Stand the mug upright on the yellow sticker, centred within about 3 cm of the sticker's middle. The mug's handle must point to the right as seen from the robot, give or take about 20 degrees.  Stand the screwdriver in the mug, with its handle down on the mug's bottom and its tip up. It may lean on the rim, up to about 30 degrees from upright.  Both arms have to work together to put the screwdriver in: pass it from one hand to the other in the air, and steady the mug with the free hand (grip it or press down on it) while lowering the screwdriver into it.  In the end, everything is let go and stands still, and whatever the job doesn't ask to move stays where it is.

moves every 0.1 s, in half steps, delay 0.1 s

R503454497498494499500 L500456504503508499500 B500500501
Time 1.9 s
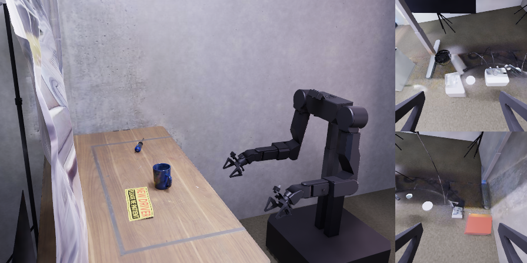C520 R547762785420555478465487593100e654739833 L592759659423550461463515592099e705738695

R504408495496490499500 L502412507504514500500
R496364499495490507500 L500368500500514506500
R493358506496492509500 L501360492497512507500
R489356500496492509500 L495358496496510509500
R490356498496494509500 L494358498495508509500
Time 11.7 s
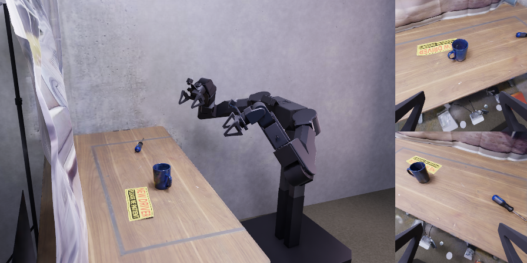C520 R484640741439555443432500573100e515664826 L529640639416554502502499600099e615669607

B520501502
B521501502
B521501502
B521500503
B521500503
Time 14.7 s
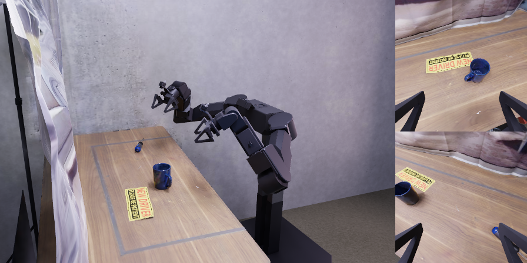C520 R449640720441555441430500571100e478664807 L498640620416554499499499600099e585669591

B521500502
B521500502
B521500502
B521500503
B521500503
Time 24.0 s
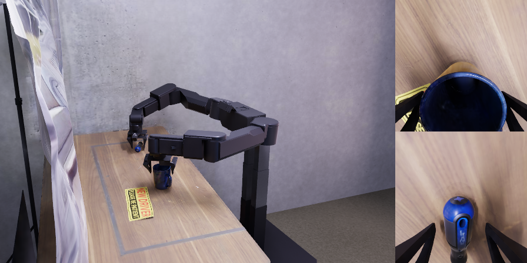C520 R417705747500600501400500502066e460632805 L461691639504597524599500486099e520633600

hold
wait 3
R500500500500500500460 L500500500500500500460
R500500500500500500460 L500500500500500500460
R500498500500500500460 L500500500500500500460
R500498500500500500468 L500500500500500500460
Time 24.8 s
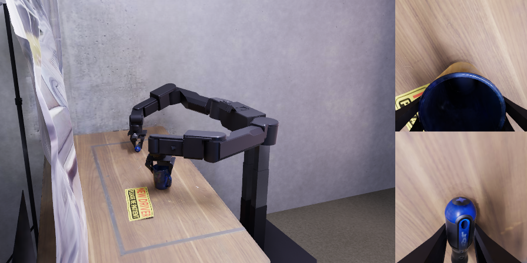C520 R417705747500600501400500501033e460632805 L461691639504597524599500486081e520634600

R500500500500500500468 L500500500500500500460
R500500500500500500468 L500500500500500500460
R500482500 L500476500500492500490
R500466500501498503490 L498454499500486500490
R500448491498490512490 L500444491497476501490
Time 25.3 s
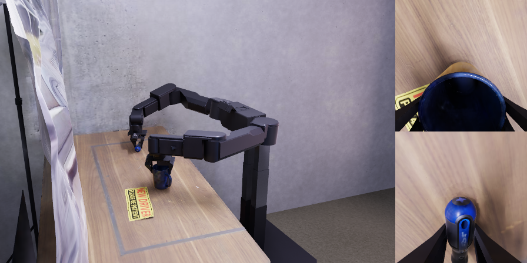C520 R417705748501600503400501501033e460632805 L461691640504597525599498490081e520632600

R498434483498482521490 L491434482497466505490
R500434482498478526490 L496446478497464505490
R503442481500478527490 L498464478496462503490
R507448479499476529490e518474514 L499476484499464502490
R507448474499472529490e517472511 L498478483498466504490
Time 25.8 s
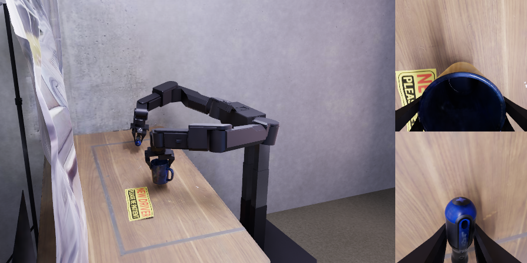C520 R417693744482598503403483484033e462628807 L459684637497597524598498521081e525623599

R509448473501472528490 L496476482498466504490
R510456472501474528490 L494474481498466504490e525468495
R512452464499472529490 L492474480500466504490
R513444457498470530490 L491474478498466504490
R513446453499472529490 L491476475501466503490
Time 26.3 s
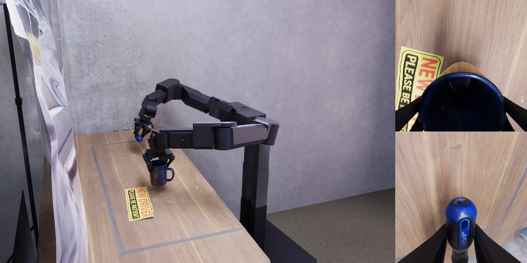C520 R419684737459591498416461462033e464624808 L457684634489597521586498551081e530620597

R515448449499472529490 L491476475498466504490
R516446443500470530490 L489476474498464504490
R520444440500470530490 L489474474500466504490
R519446438500470531490 L489474474500466504490
R519450438500470531490 L490474472500464504490
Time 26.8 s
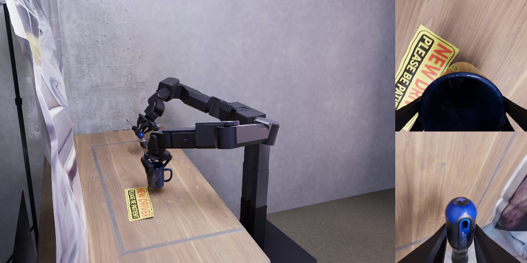C520 R422675726440579487439444444033e464622806 L454685629484597516566498575081e532619596

R520456440500470530490 L489472474498464504490
R521460443500470530490 L488472476498466504490
R521466443500470530490 L486474475498466504490
R523474442501470528490 L486474475500466504490
R523482442502472526490 L484474478498466504490
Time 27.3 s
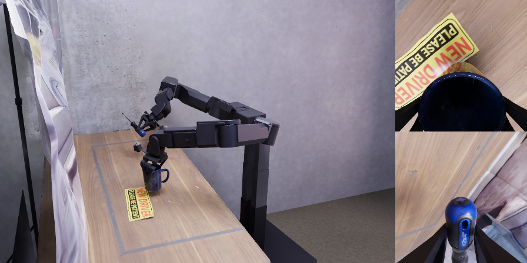C520 R425666713426560471472433432033e462620801 L451685623480597510538499593081e533617596

R523490442502472526490 L484472478498466504490
R522494444502472526490 L484472478497466505490
R524494445502472526490 L481472484497466505490
R525496443502470526490 L481472488498468504490
R525496443502470526490 L480472487498468504490
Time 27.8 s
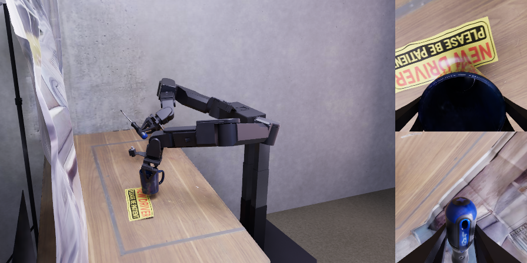C520 R429664700422542454507432427033e457621795 L448685616478597502505499600081e532617597

R524498445503472524490 L480472483497466505490
R523500447503474524490e478518468 L478470477497466505490e488496510
R520502448504474527490e480520469 L478470477498466504490e486500509
R523504447503472524490 L473476482499466506490
R523498447503472524490 L475486483500464504490
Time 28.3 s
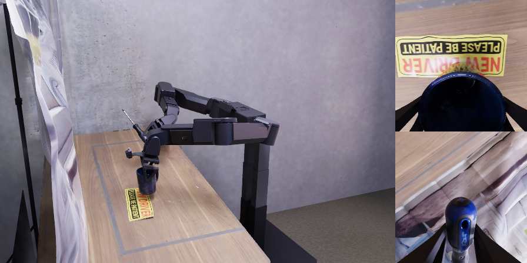C520 R433664686427524436540440431033e453625787 L446682611478597494474500597081e529617599

R520502449503474524490 L479488484501464503490
R519506451505474525490 L479484484501466503490
R517508450505474525490 L479482484500466504490e477510515
R512506455505476525490 L481484485500464504490e477514513
R504506457504478527490 L480486487500464504490
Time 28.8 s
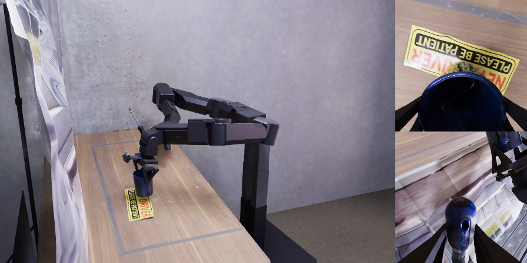C520 R440663673443509419570455445033e450625780 L443683607481597487445501583081e524619602

R497504462504480527490 L482492491501464503490
R494502463502480526490 L480490490500464504490
R492500467502478526490e496504487 L484492492501466503490
R490500472504480527490e496508491 L486494493501466503490
R482502486502492514490 L488490498501478503490e482510513
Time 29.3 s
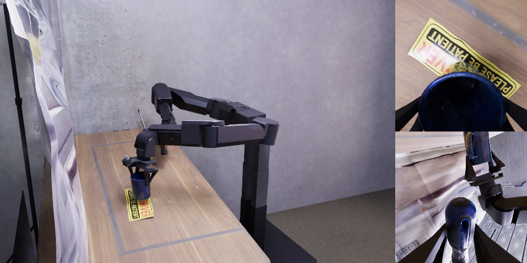C520 R445663664464499407590476465033e449625774 L441685603486597480421502562081e518622606

R481502488502494514490 L488490498501482503490
R490498484502488519490 L488492496500478504490
R489498483502488517490e496510495 L488494496500478504490
R486496484502490517490e496516500 L490496502501480503490
R483490485496490516490 L492496503501480503490
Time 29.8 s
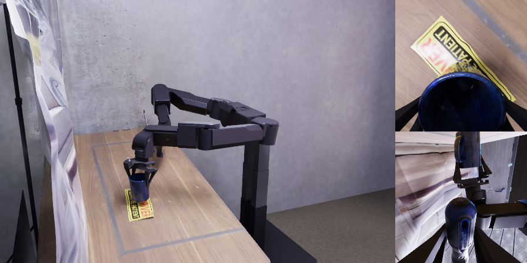C520 R446664660477497403597490477033e448626773 L440686602490597478411501546081e514626609

R481492488498492517490 L490496502501480503490
R479494489500496513490 L492494503501484503490
R484496492501498507490 L492490503501490503490
R487494495e499508502 L494488503
R485492499e499508506 L494486503
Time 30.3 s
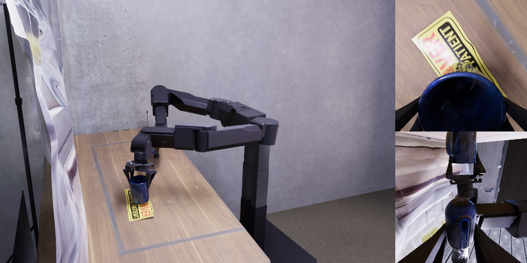C520 R446664657485496401599498485033e447628772 L440688602493597477406501535081e511628611

R484488501 L494486503
R481488502 L494486503
R481488502 L495486502
R486490502 L496486500
R492492503 L496486498
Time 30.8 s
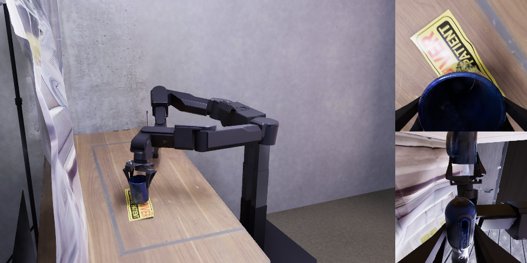C520 R445664657485495401599499485033e447629772 L439688602493597477406501534081e511628612

R494496503 L496486498
R496498503 L497490501
L499496502
hold
hold
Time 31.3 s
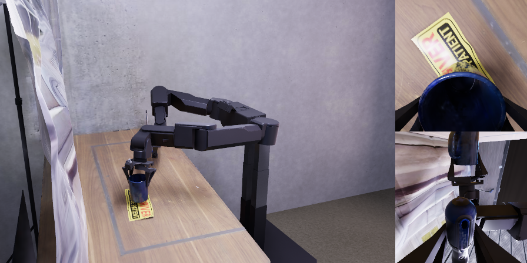C520 R444664657484495401599499484033e447629773 L439686602492597477406500534081e511627612

L500508500
L499514502
L501520503
L503530504
L504534505
L506538505
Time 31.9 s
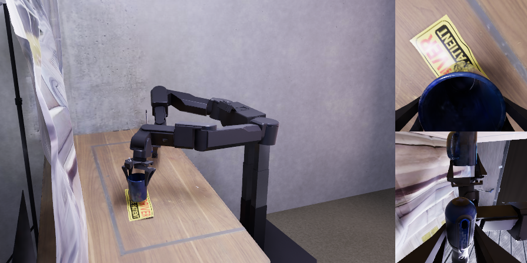C520 R444664657484495401599499484033e447629773 L438686602490597477406498534081e511628612

L504532505
L505524503
L504516502
L504514502
L504514500
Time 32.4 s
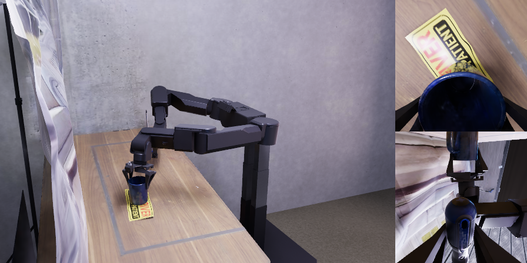C520 R444664657484495401599499484033e447629773 L438689603491597477406499534081e510630611

L504514502
L504514502
L502508501
L503506499
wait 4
L501502498500500500519
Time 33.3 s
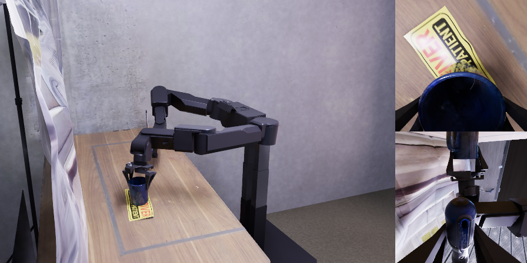C520 R444664657484495401599499484033e447629773 L438690603491597478406499534081e510631611

L500502500500500500519
L500502500500500500518
hold
hold
hold
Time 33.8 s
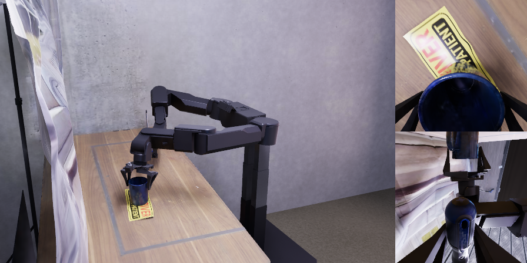C520 R444664657484495401599499484033e447629773 L438690603491597478406499534098e510630611

hold
L503474506
L506446514500502500500
L505420521493516510500
L504398522486528522500
L511422531490534524500
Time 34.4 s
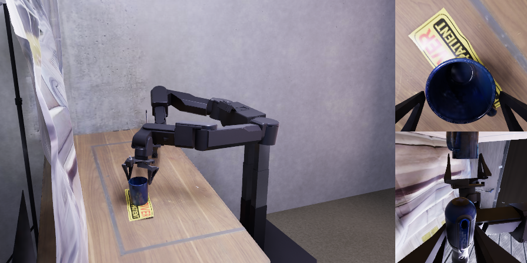C520 R444664657484495401599499484033e447629773 L439683607487596476409498540098e513627610

L516444526491534522500
L516454535492536520500
L516456535491536522500
L518452539489534521500
L521452542489534521500
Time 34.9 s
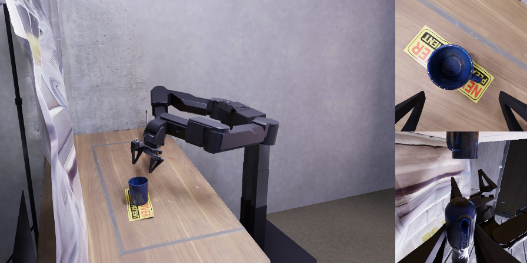C520 R444664657484495401599499484033e447629773 L442671614463589475425487565098e524625600

L521450547489534521500
L523446546491534522500
L524444544488534523500
L525440542488534523500
L524440544488534523500
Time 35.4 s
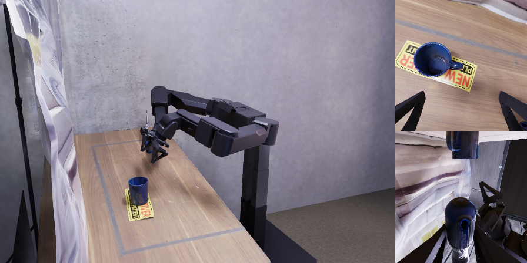C520 R444664657484495401599499484033e447629773 L446663625441579482450483585098e532625593

L524438541487532525500
L524442541488532523500
L524440541488532523500
L524438540490530524500
L525440538490530524500
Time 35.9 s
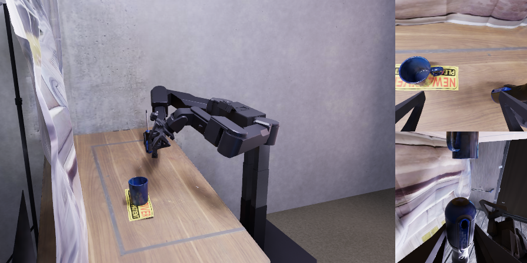C520 R444664657484495401599499484033e447629773 L451652637424565495481485597098e539625589

L524442540488532523500
L524442537488532523500
L517444536488530523500
L513448536488528523500
L494458546490524520500
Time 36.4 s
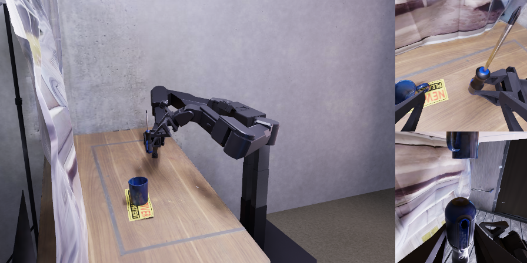C520 R444664657484495401599499484033e447629773 L455641648415550514513493599098e545624587

L479464550494518515500
L475472543496512512500
L466486532497506505500
L463500515
L461504509e465510516
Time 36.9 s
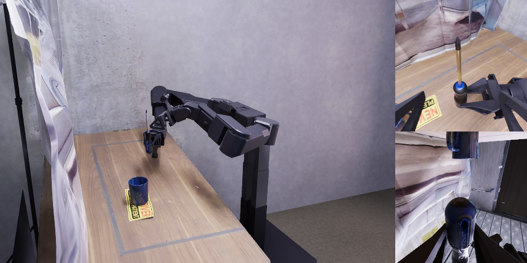C520 R444664657484495401599499484033e447629773 L451636658413542523526499597098e541624589

L469508508e468512513
L473514509
L477506506
L479504505
L481506506
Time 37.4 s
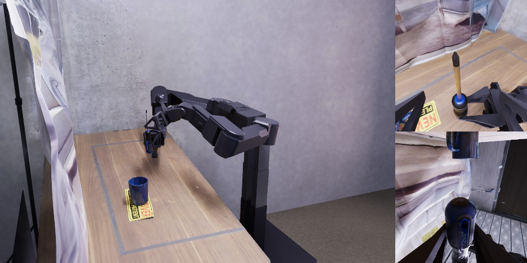C520 R444664657484495401599499484033e447629773 L445638659412542523525500597098e535626591

L482510504
L480512503
L485510503
L490506502
L495504502
